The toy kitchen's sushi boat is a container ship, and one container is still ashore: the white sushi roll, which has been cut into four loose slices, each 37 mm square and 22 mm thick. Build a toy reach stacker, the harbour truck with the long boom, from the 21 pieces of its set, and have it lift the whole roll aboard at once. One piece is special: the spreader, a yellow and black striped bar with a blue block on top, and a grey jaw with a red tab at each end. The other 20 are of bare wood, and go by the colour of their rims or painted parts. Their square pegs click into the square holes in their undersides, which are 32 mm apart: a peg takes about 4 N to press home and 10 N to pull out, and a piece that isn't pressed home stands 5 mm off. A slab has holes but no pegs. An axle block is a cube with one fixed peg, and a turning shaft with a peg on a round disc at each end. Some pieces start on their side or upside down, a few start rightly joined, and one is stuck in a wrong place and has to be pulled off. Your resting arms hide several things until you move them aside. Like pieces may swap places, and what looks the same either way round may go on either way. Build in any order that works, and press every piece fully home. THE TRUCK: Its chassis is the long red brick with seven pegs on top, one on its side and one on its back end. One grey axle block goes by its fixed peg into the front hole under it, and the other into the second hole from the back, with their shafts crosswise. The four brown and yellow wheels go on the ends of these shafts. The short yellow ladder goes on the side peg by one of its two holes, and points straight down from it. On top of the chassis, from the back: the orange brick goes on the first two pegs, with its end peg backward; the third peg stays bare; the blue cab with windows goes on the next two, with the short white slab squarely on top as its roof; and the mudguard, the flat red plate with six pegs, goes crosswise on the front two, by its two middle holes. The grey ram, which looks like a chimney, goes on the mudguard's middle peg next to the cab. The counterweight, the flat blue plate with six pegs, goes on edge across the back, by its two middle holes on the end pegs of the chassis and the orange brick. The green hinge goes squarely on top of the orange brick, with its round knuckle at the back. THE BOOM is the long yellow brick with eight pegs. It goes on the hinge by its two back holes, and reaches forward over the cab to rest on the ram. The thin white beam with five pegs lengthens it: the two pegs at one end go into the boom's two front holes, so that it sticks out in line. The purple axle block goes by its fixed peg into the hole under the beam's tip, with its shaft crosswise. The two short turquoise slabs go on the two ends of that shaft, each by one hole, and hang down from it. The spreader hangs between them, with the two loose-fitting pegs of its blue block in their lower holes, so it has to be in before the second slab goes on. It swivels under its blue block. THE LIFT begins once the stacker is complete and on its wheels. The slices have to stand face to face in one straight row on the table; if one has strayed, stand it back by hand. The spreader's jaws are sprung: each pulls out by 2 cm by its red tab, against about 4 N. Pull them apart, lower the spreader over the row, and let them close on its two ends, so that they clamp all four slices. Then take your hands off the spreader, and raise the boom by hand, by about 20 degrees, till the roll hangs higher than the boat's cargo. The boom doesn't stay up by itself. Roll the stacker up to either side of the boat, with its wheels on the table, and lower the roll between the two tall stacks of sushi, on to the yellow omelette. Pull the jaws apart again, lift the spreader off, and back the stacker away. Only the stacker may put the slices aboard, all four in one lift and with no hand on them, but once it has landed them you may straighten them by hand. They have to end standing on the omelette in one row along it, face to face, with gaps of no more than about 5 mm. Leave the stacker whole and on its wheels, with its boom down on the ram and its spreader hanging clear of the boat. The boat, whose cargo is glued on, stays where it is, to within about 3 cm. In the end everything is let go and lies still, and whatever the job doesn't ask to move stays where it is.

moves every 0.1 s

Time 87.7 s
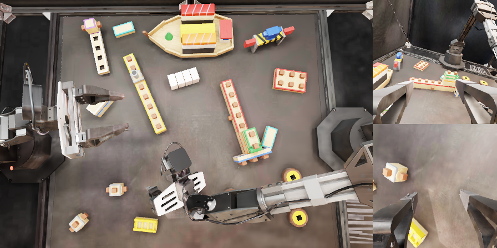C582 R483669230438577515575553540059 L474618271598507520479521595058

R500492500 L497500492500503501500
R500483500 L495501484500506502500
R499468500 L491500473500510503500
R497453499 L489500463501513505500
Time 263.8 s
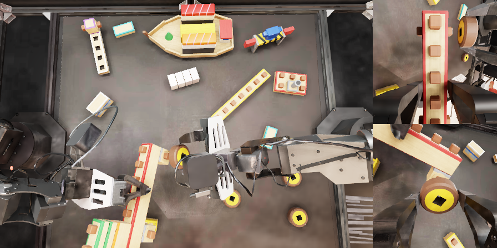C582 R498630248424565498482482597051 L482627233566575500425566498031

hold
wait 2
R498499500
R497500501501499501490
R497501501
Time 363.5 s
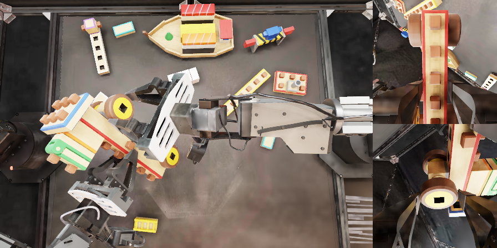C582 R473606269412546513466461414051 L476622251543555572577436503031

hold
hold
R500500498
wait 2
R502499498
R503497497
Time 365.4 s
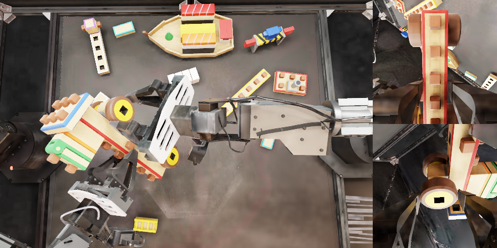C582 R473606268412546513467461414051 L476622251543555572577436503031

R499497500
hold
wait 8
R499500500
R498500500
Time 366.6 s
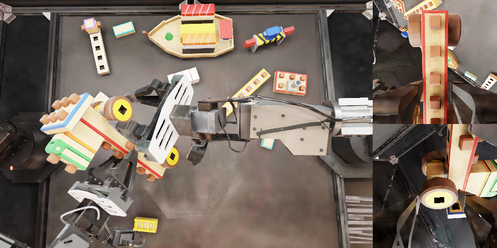C582 R473606268412546513467461414051 L476622251543555572577436503031

R498501500
R498501500
R498502500
hold
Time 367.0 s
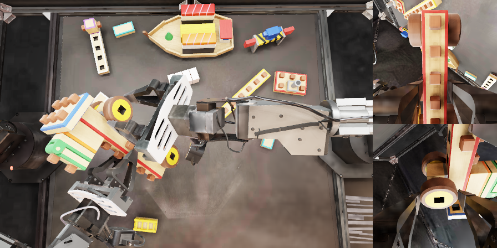C582 R473606268412546513467461414051 L476622251543555572577436503031

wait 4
R499501500
R498502500
R496503500
R496504500
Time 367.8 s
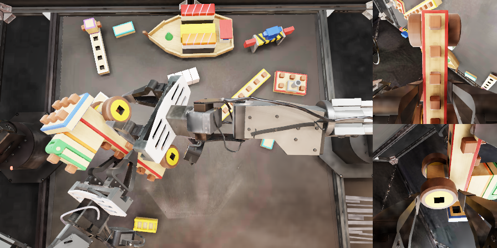C582 R472607268412546513467461414051 L476622251543555572577436503031

R496504500
R496504500
R496504500
R496505500
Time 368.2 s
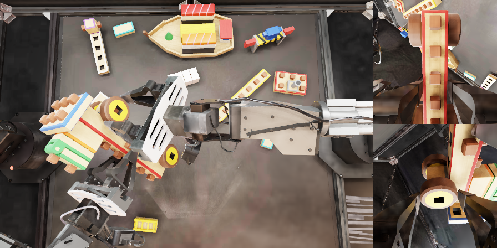C582 R471608268412546513467461414051 L476622251543555572577436504031

R497504499
R498502499
R498502499
R498503499
R499502499
R499502499
R499503499
R499502499
R500500499
R502499499
R502500499500499500514
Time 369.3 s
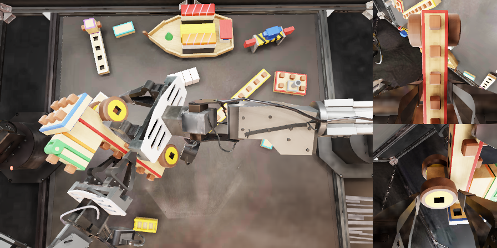C582 R470608268412546513467461414051 L475622251542555572577436504031

R502500499500499500509
R502499500500499500507
R502501501
R502501501 L498501500
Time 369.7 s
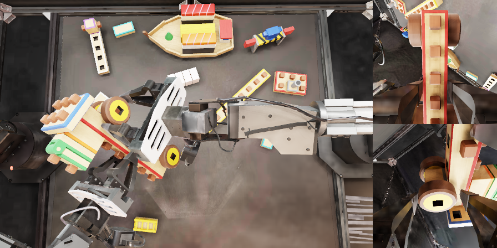C582 R470608268412546512467459415058 L476622251544554572577436502031

R502501501 L498501500
R502500502
R502500502
R502500502
R502500502
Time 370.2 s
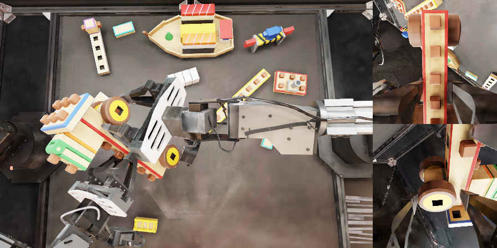C582 R470608268412546512468459415058 L476622251543554572577436502031

R502500502
R502500502
R502500502
R502500502
R502500502
R502501502
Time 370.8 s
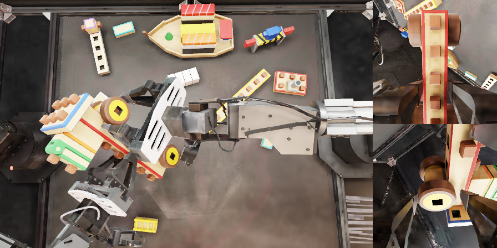C582 R470608268412546512468460414058 L476622251543555572577436503031

R502501502
R502500502
R501499502
R501498502
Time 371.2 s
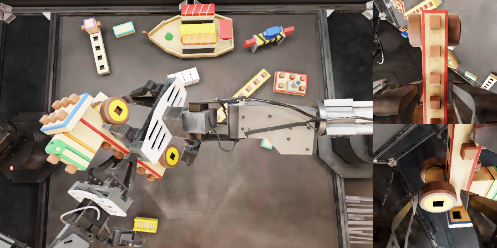C582 R470609268412546512468460414058 L476622251543555572577436503031

R501498501
R501498501
R509494500
R516490499
R528488499500503498495 L493502496495499501490
R536489498499505495495 L486504491490498501490
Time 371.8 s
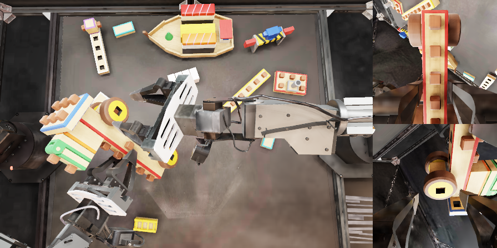C582 R477606269413548514465461415055 L475623251542557571577437506031

R527493496499504495500 L488502493491498501490
R527501497497507492500 L486501490487497501490
R533510500495511488500 L482503488483495501490
R537511501494514485500 L481501486479492501490
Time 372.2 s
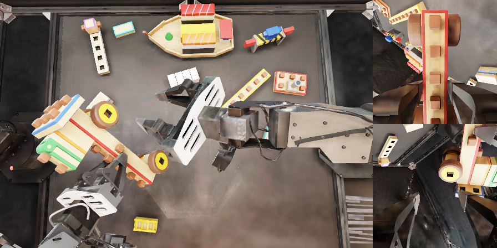C582 R488606269421558521452462421054 L469626248536569563578441520031

R535512501493514485500 L483500486478491501490
R532514502492514485500 L484500487478490502490
R530512503492515485500 L486500489478489502490
R528510503491515486500 L486500489479488502490
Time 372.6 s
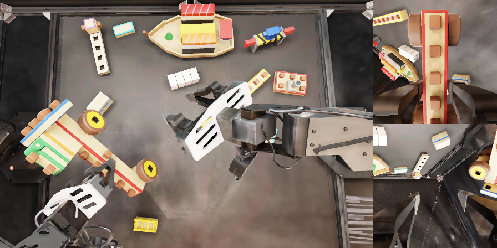C582 R500612271438574528432467435054 L462627244526583549576451543031

R526509501490515487500 L487499489479488503490
R525509501489515488500 L487499488479488503490
R525508502489515488500 L487499488479488504490
R525510503488515488500 L486500487479488504490
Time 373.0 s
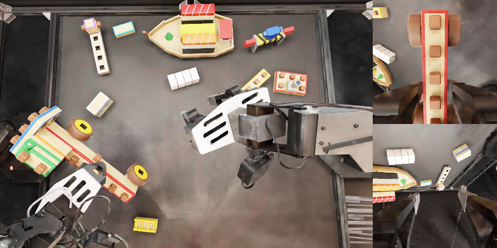C582 R510615271455585527417472451054 L457629241515594531570467564031

R524510505488516488500 L486500486479488504490
R524511507487517489500 L484500485480487505490
R523513506487517489500 L482501485480488506490
R523514506486516490500 L480503484482490507490
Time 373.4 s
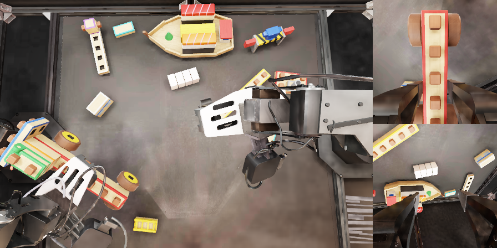C582 R519618273471594520407478472054 L451630236506599511560487579031

R524514505485516490500 L478504483483491507490
R525514505485517490500 L492506492488490504490
R527514505485517491500 L506507502493489501490
R529515504484516492500 L518508510496484498490
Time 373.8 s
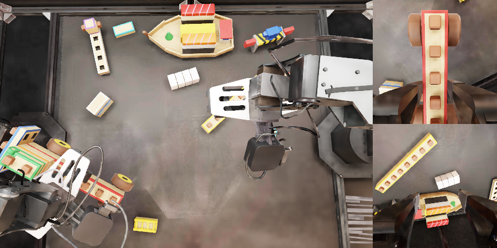C582 R527622275484598507401485493054 L449631236502600501549498587031

R530514504484516492500 L522511513497481498490
R531515505483517493500 L522512513497479498490
R533516504483516493500 L522512512497479498490
R535516504483516495500 L521511510497479497490
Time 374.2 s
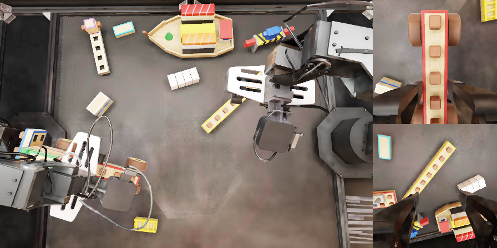C582 R538626277491599491401492513054 L456635242505600500525498597031

R537516503483516495500 L520510510497478497490
R533516503486513496500 L519509509497478497490
R529514503488510497500 L519509509497479497490
R517510500493506498500 L519508509498479497490
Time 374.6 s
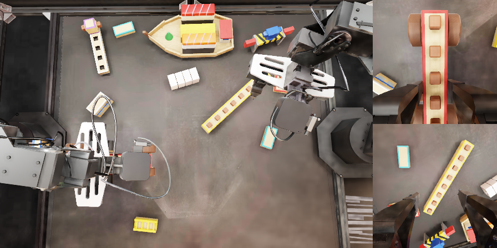C582 R549630279492597478404498528054 L462638246508600501497500600031

R508506500496503498500 L519507509498479496490
R502505498497501498500 L519507509499479496490
R501504498 L520506509499479496490
R501505498 L520506510499479496490
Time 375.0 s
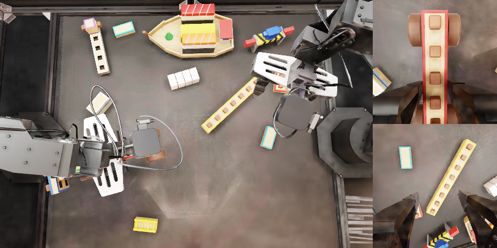C582 R550630279491597477404498529054 L467642250510599504470500595031

R501505499 L521505510499479495490
R501505499 L522504510499479495490
R501505499 L522504510500479495490
R501505499 L522503510500479495490
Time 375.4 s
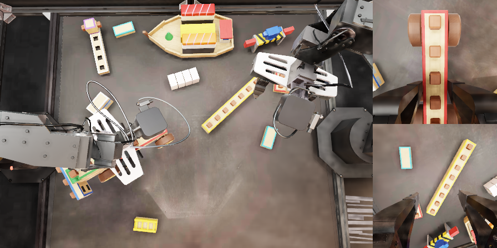C582 R550630279491597476404498529054 L472644255512599508444500583031

R501505499 L522504510500479495490
R501505499 L523504510500479495490
R501503500 L524505511501479496490
L524505512501479496490
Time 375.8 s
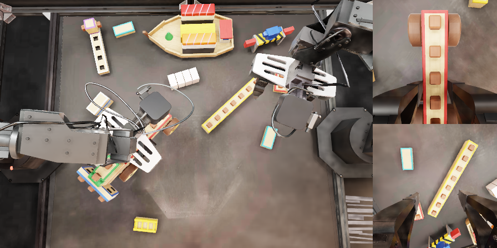C582 R550631278492597475405500530054 L478647259512598514424500565031

L524506513501480496490
L525508514501479496490
L526509515501479496490
L523512512501483496490
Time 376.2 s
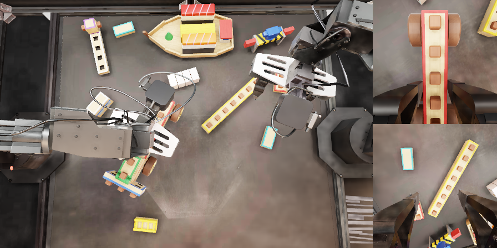C582 R550631278493597475405500530054 L484652265510598519409501542031

L520513510501487497490
L516512507501491497490
L513508505500493497490
L510506502500497497490
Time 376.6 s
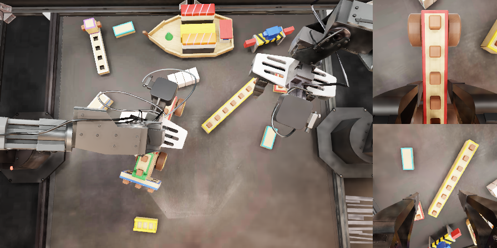C582 R550631278493597475405501530054 L488657267508597522405501531031

L508505501
L506505500
L505506500
L503507499
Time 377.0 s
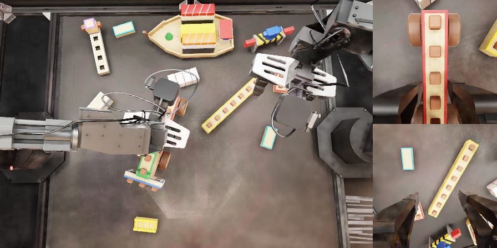C582 R550631278493597475405501530054 L489659268510597523405502531031

L502508499
L501505500
L501502500
hold
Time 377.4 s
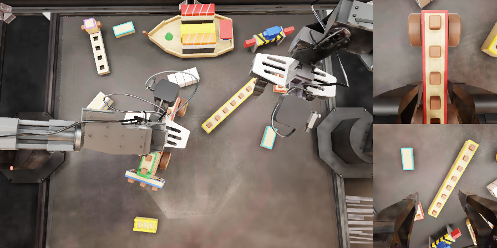C582 R550631278493597475405501530054 L489661268510597523405503531031

hold
hold
hold
hold
hold
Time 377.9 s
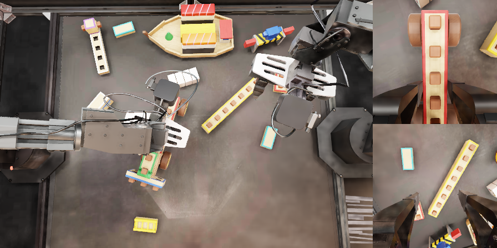C582 R550631278493597475405501530054 L489661268510597522405503530031

L501501499
L501503499
L500505500
L500507500
L500507500500499501490
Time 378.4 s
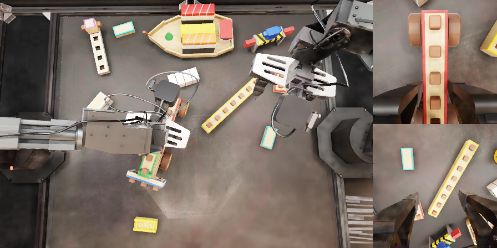C582 R550631278493597475405501530054 L490662268511597522405504531031

L500507500
L500506500
L500507500
L500504500
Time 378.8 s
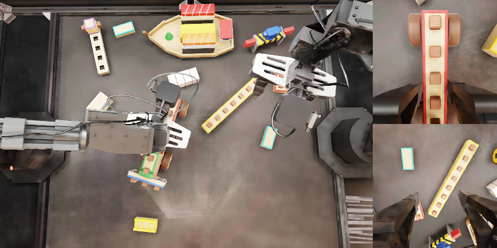C582 R550631278493597475405501530054 L490664268510597522405503530031

L499504500
L499504500
L499503500
L499504500
L499503500
L499504500
L499503500
L499503500
L499503500
L499503500
L499503500
L499503500
L499503500500500501514
L499503500500500501508
L499503500500500501506
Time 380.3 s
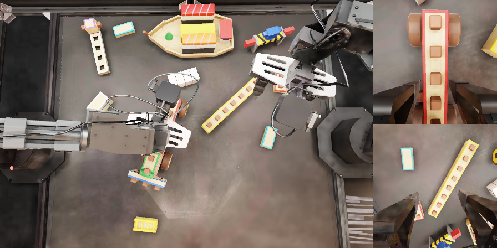C582 R550631278493597475405501530054 L490664268510597522405503530039

L499502500
hold
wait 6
L499491499
L499483498
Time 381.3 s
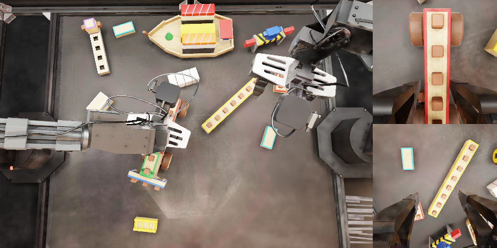C582 R550631278493597475405501530054 L489665268508597522405501530039

L499471496500504500514
L502459495499509498514
L504456495498516497508
L504457495497520498500
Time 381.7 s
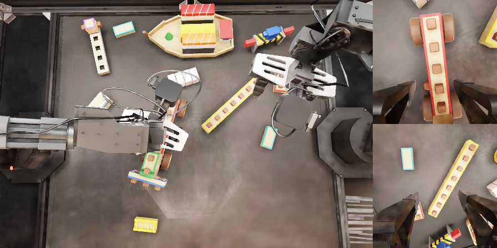C582 R550631278493597475405501530054 L488655266509598519410500543052

L504461496497521498500
L504463499497521498500
L505465499497521498500
L504466499497521499500
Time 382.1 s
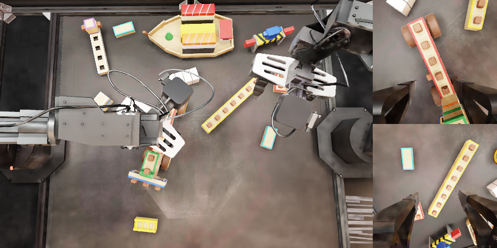C582 R550631278493597475405501530054 L488646266511599513425499566052

R503501502501507500500 L504467497498521498500
R506500503502515500500 L503468495498521498500
R508499504503520499500 L502470492498521498500
R508498504504521499500 L500473489497521499500
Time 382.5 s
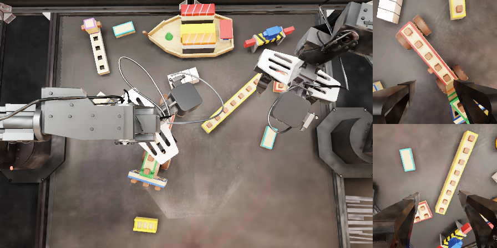C582 R552632279490597478411501546054 L487639264511599508445500584052

R507499504504521499500 L500476486498521499500
R506499504503521499500 L499477484498521499500
R506498503503520499500 L499480481498522499500
R506499502503520499500 L499481478498523499500
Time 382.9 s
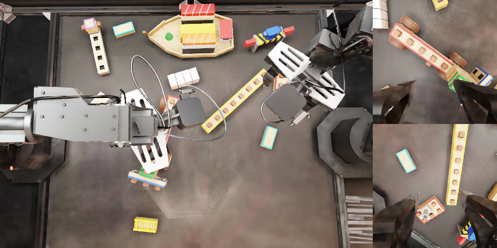C582 R554632281487598485427501568054 L485635260508600503469500595052

R505499502503520499500 L498483477498523499500
R504499501503520498500 L498484478499523499500
R504499500502520498500 L498485478499523499500
R504499499502520498500 L498485479499523499500
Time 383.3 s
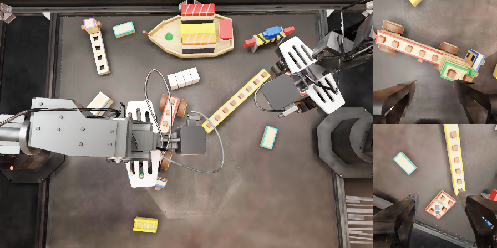C582 R557632283487599490448502586054 L484633254505600500496500600052

R504499500503519498500 L498487478499523499500
R503499500502519498500 L498488478499523499500
R503499500502519498500 L498490478499523500500
R504499501502519498500 L498491478499523500500
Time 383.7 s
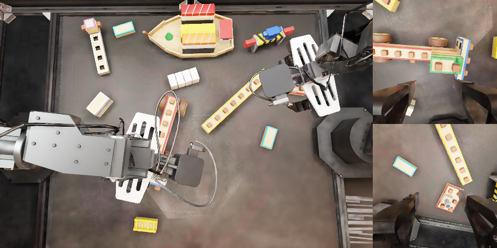C582 R558632284488599495473501596054 L482632248502600499524500597052

R504499500502519498500 L498492479499522500500
R504498500501520497500 L498493479500522501500
R504499500501520497500 L498494478500523501500
R504498500501519498500 L498496478500523501500
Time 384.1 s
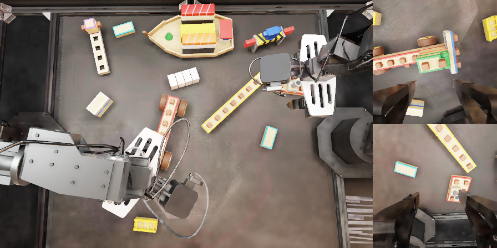C582 R560632285491600498499501600054 L480631243499600500549501587052

R504498501501519498500 L498496479501523501500
R504498501501519497500 L498496480501523500500
R505499501501520497500 L498495479501523500500
R504499501501519497500 L498496479501523500500
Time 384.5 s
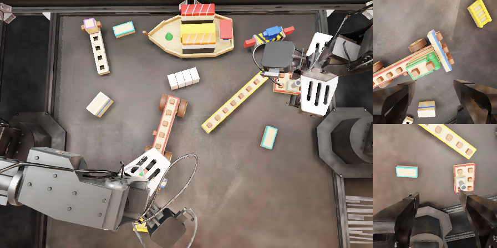C582 R563632285495600500525501597054 L479631237497600503571500571052

R504498502500519498500 L498496479501523500500
R505498503500520498500 L497496479501523501500
R506498504500521498500 L497496480501523501500
R507498506500521498500 L498496480501523500500
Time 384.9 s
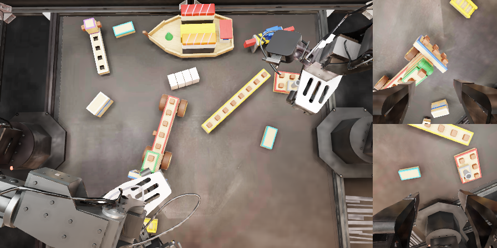C582 R565632286499600499548501587054 L477631232495600506588501548052

R497499505500510499500 L497496479501523500500
R486501502501499500500 L497496479501523500500
R473503500502490502500 L497496479502523499500
R463503497502483504500 L497496479502523499500
